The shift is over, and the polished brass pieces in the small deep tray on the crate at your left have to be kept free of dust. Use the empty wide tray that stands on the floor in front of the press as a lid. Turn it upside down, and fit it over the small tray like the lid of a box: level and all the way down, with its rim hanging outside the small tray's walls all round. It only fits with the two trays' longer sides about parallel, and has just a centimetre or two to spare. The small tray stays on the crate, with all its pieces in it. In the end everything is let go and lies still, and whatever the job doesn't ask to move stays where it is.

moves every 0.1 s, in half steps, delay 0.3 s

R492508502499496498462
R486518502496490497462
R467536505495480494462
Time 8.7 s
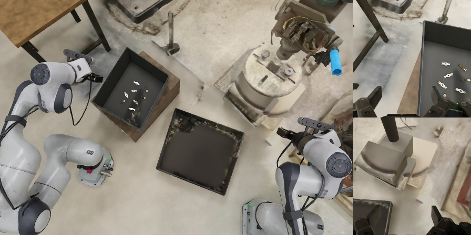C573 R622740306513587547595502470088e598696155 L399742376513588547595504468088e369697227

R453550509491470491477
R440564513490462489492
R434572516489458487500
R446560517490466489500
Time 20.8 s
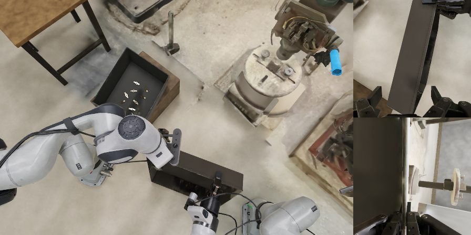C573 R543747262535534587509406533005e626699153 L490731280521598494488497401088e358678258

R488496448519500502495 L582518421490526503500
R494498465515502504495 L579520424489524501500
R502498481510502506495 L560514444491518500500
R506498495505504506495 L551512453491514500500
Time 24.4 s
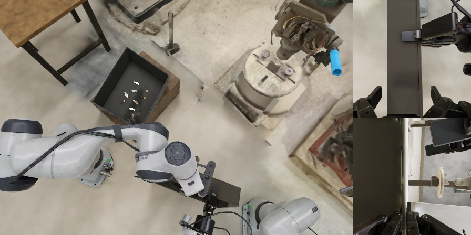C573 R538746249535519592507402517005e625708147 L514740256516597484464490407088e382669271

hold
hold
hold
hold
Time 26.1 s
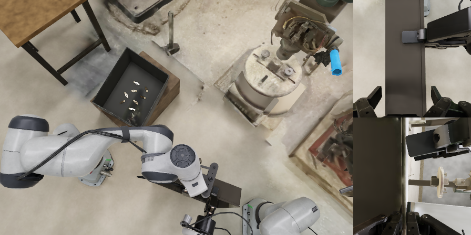C573 R539746248535519592506402518005e626708147 L517748255515597484465490407088e387668273

L497538504
L495524504
L495514507
L493510508503498501460
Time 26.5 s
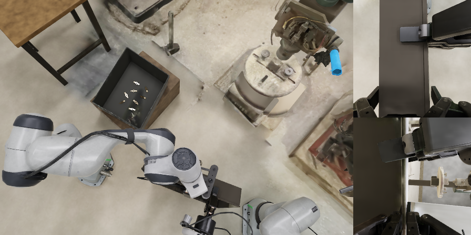C573 R539746248535519592506402518005e626708147 L518755253515597483465490407088e389668274

L493508508503498501460
L493506508503498501460
R496500502 L490506503501500502460
R496500502 L490506503501500502460
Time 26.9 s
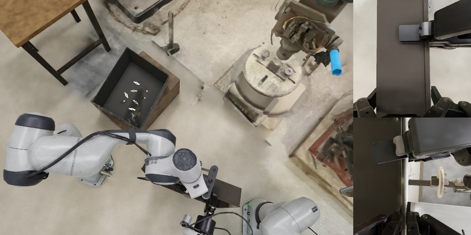C573 R539746248535518592506402518005e626708147 L519757254515597484465490407082e390668274

R496500502 L490506503501500502460
R496500502 L490506503
R496500502 L490506503
R496500502 L490506503
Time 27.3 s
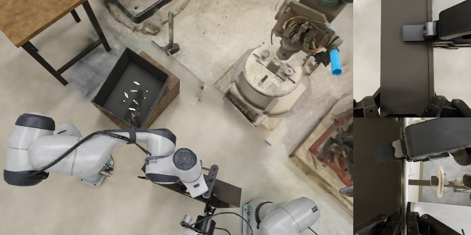C573 R539746248535518592506402517005e626708147 L519756254516598484465490407077e390668274

R496500502 L490506503
R492498493501498502540 L490506503
R490496483500498500540 L490506503
R478490455500498500540 L495494509501496502490
R471496430496500500534 L500482518501492502490
R470502424494500501522 L503476521501492502490
R468510415493500499510 L512452534501484502490
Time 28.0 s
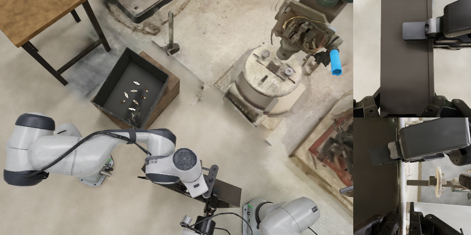C573 R538744248535516592506401515021e626708147 L519757254516598484465491407077e390668274

R468516415490500498500 L521426543501480502490
R471522421488502499500 L526410545503478501490
R492528428486502498538 L535388550501476497490
R516532437486502498538 L545370547502474495490
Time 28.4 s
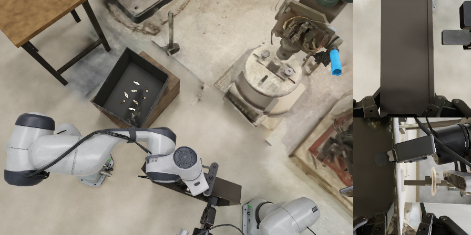C573 R534738236534513593507401512050e625708147 L519756258514598485470490405077e390668274

R538536440485502496538 L548360548501472493490
R535540452485500496527 L543378535500478491490
R544540457485498496515 L540380536500478491490
R549540463486498498500 L535380541499476494490
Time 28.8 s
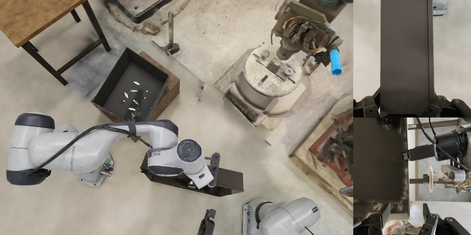C573 R533736227535513593508401511073e626709147 L520748265513599489483492402077e391668275

R560540467486498498500 L532372549499472494490
R551540477486498498500 L533384540499478494490
R547540486487498500500 L532380544498478492490
R543540493488500499500 L529380546498476492490
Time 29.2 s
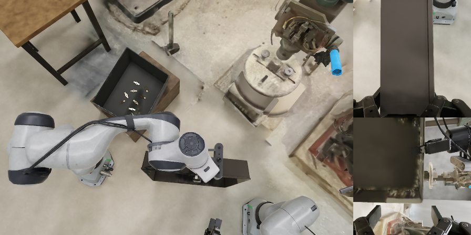C573 R538736222535513593507401512088e630709148 L522739270515599492494493400077e391668275

R543540493488500499500 L527372551499474494490
R536540496488500499500 L525386543499480494490
R528540498489500501500 L523384547501480493490
R522540500489500501500 L520382550498478492490
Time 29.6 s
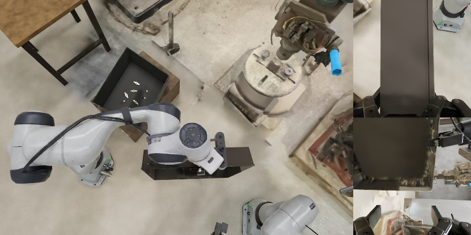C573 R543736219535514593506401512088e635708150 L523729276515599495506494400077e392668276

R518540500489500501500 L514376557498474492490
R516538501489500501500 L515390549498478492490
R516538501489500501500 L509388551500478491490
R516538501489500501500 L506386553501476493490
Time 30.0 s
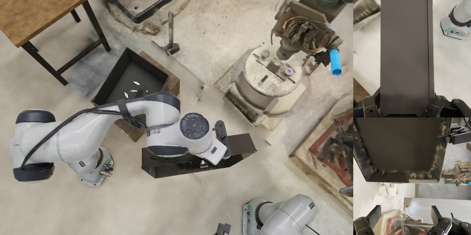C573 R545736218535514593506401512088e637708150 L523719283515599498517495402077e393668277

R516538501489500501500 L500380560501474493490
R516538501489500501500 L504392549500480491490
R513532500491500500500 L500392555500480491490
R507522501494498501500 L495392558500478491490
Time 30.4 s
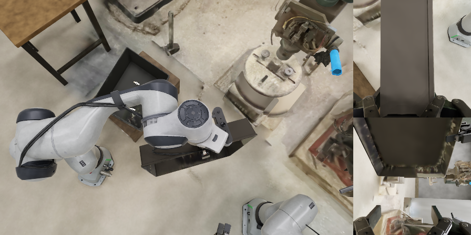C573 R545737218535514593506401513088e638708150 L521710290515599501529497404077e394668278

R501512502 L487388566501474493490
R496506502 L493400554500480491490
R496506502 L488400557500480491490
R496506500 L484402559500480491490
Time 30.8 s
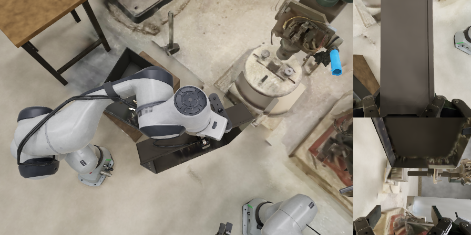C573 R547740218536517592507402516088e639709150 L518701297515599504540498409077e395668280

R496506500 L475398568500476491490
R496506500 L482410555500480491490
R496506500 L478410560500480491490
R496506500 L472412562502480490490
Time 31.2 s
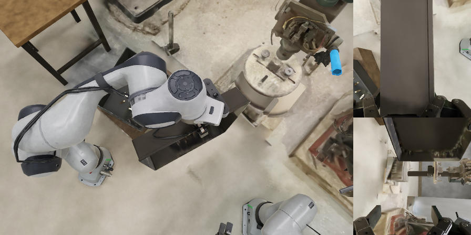C573 R548740218536517592507402516088e639710150 L514693305514599507550499414077e396668281

R496504500 L464408568502476490490
L472418558502482490490
L467418560502482490490
L461420561503480492490
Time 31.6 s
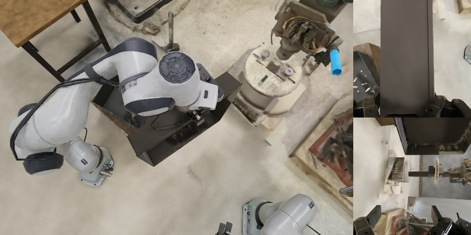C573 R547741218535519592507402517088e639710150 L508686314512599509561500421077e396668282

L451420568503478492490
L461428557503482492490
L458430560505482491490
L452432561505480491490
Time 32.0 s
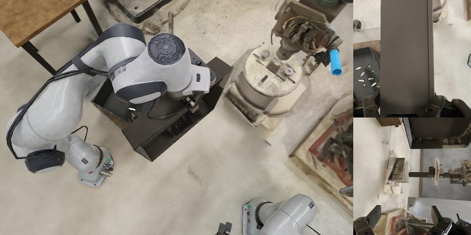C573 R547741218535518592507402517088e640711150 L501680322511599511569500427077e396668284

L442430568505478491490
L451436555505482491490
L443438556507482492490
L438440556508482494490
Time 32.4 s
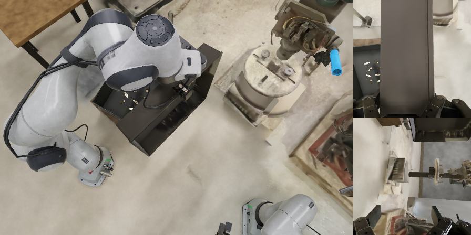C573 R547741218535518592506402517088e640711150 L496677329510599512575501434077e396668285

L428440562511480495490
L439444549510484493490
L434446552512484497490
L429450552513484498490
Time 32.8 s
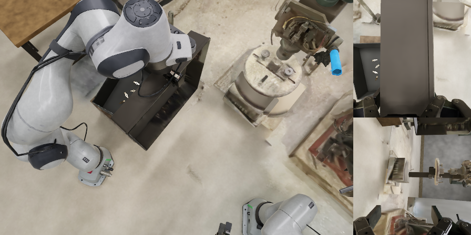C573 R547741218535519592506402517088e640711150 L487673339507599513581502442077e395668285

L420452559514484502490
L434454547512488501490
L431456551512492503490
L428458553512494503490
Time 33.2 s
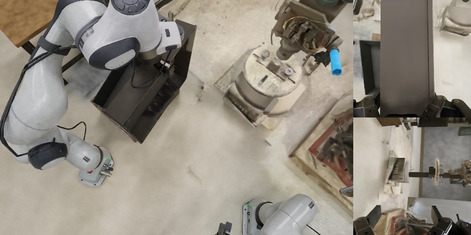C573 R547741218535519592506402517088e640711150 L479672345504599516586505449077e394668285

L418460560514496506490
L429460550512500503490
L424464550513502505490
L420468550513506505490
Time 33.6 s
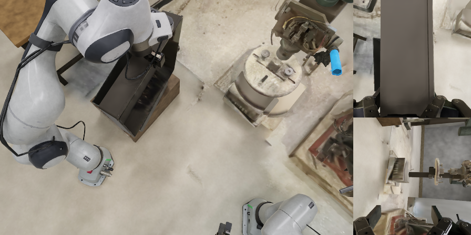C573 R547741218535519592506402517088e640711150 L471671352498598519589510456077e394668285

L409472555515506508490
L422474545514506506490
L421476547514506506490
L421480549514508506490
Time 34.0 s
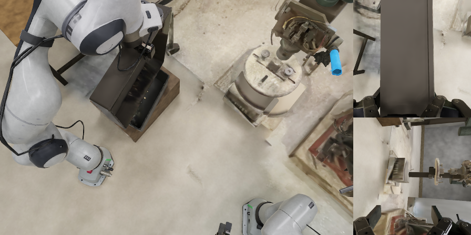C573 R547741218535519592506402517088e640711150 L461670360494598521590515458077e393668285

L415482559517508507490
L429478550515508504490
L425480552516508506490
L421482552516508506490
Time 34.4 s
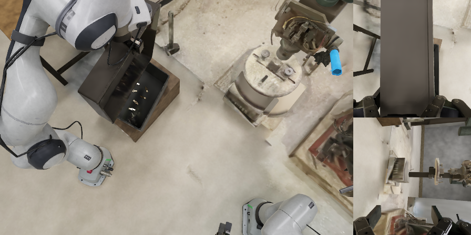C573 R547741218535519592506402517088e640711150 L451671366488597522589520459077e390667283

L412484558517508507490
L428480548516508506490
L425482547516510506490
L428482544516510506490
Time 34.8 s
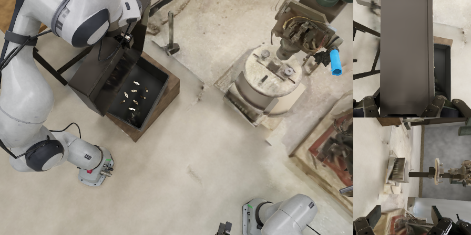C573 R547741218535519592506402517088e640711150 L442673372484596524588525459077e388667281

L430480543516510506490
L433480541516508506490
L443476534516508506490
L452472530515510504490
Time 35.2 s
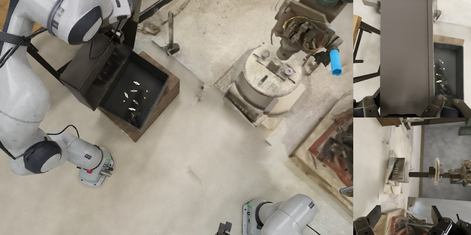C573 R547741218535519592506402517088e640711150 L432676379481595526587528460077e386668279

L461470525515510504490
L465468524515510504490
L467466523515510504490
L468464522513510505490
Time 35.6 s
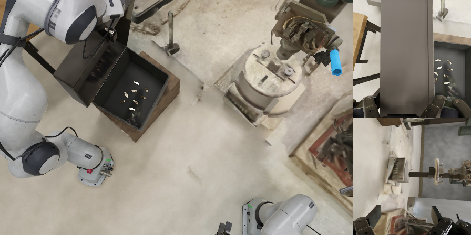C573 R547741218535519592506402517088e640711150 L426678382479594527586531460077e384668277

L469464524512510503490
L469464524514508502490
L473462522514508502490
L476460518514510502490
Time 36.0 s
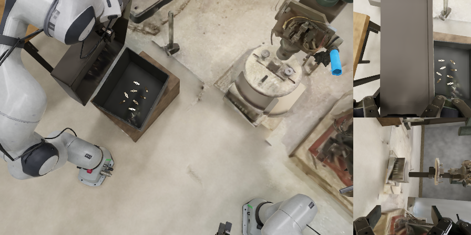C573 R547741218535519592506402517088e640711150 L423679384477593527586532460077e383668276

L480458514514510502490
L484458512514510502490
L484458512514510502490
L485458514514510502490
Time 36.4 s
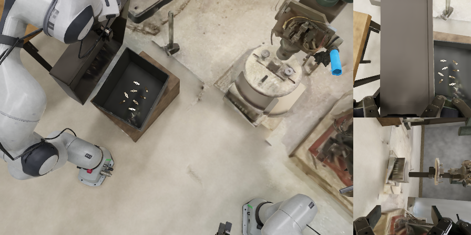C573 R547741218535519592506402517088e640711150 L421680385477593528586533460077e383668276

L485458514513510500490
L486458513512508501490
L486456513512508501490
L486456513512508501490
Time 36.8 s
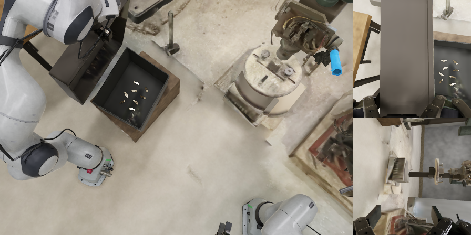C573 R547741218535519592506402517088e640711150 L421680385477593528586533460077e383668275

L486456513512508501490
L486456513512508501490
L486456513512508501490
L488460512512508501490
L491468509509506500490
L496482506506504499490
L500492504
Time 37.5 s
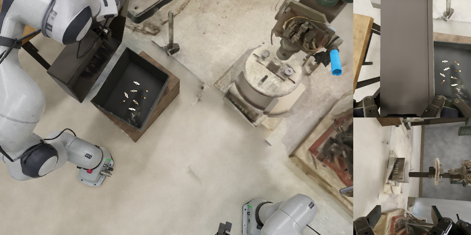C573 R547741218535519592506402517088e640711150 L420678386477592530585534460077e383668275

L503498505
L503500507
L503500507
L503500507
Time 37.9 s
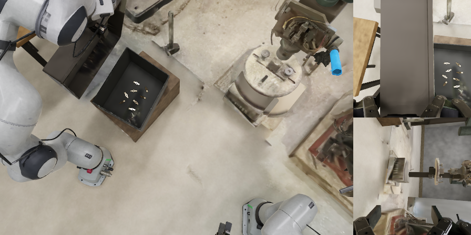C573 R547741218535519592506402517088e640711150 L419674386478592534584536459077e382668274

L503500507
L503500507
L503500505
L502500504
L500502504
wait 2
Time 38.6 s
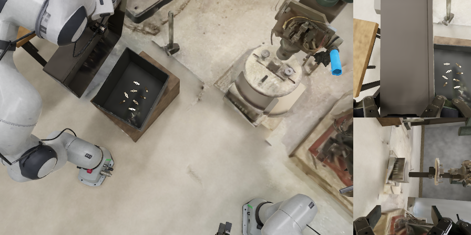C573 R547741218535519592506402517088e640711150 L419674386478591534584536459077e382668274

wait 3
L506514499499500503490
L511526499500498504490
L522550494502498508490
L532572489503498510490
L531560485504496509490
L533566475504494509490
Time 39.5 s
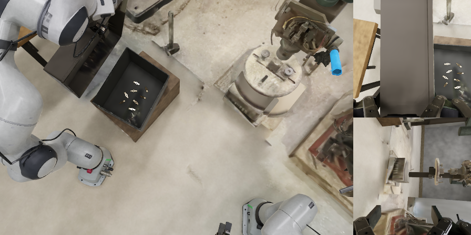C573 R547741218535519592506402517088e640711150 L419676387477591534583536458077e382668273

L531568467507494510490
L528562466509494509490
L533568462510494511490
L535572458511494513490
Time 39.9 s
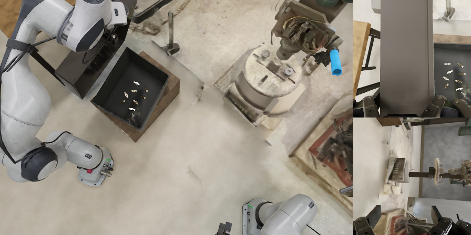C573 R547741218535519592506402517088e640711150 L425686388473590534581540457077e383669272

L531568458511494513490
L535568457512494512490
L537568458513494514490
L534560459513494514490
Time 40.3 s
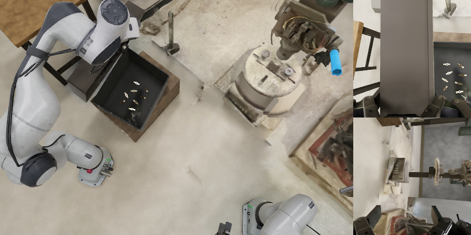C573 R547741218535519592506402517088e640711150 L431697385468588536578546458077e383669270

L538558455514494515490
L541554456513494518490
L540548459513492518490
L545546460515492522490
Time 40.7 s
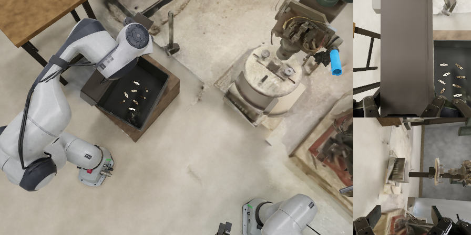C573 R547741218535519592506402517088e640711150 L438708381462584539575553460076e384670268

L553548463516492523490
L551544467513492523490
L553544463514492524490
L554548461513490527490
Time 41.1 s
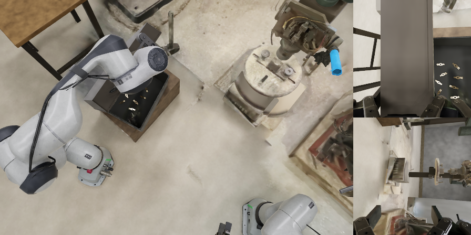C573 R547741218535519592506402517088e640711150 L446717376456578544570561463076e386670267

L553546459511490523490
L562548454510490526490
L568550452510490526490
L564544454507492523490
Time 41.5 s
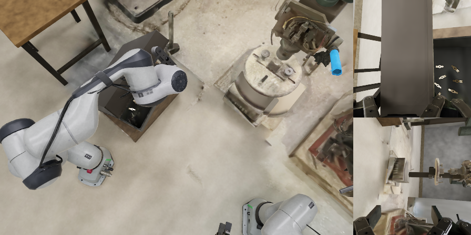C573 R547741218535519592506402517088e640711150 L454724372447568551561572468076e392669272

L569550454506492526490
L572556452506494526490
L562546454503494521490
L563556452506494522490
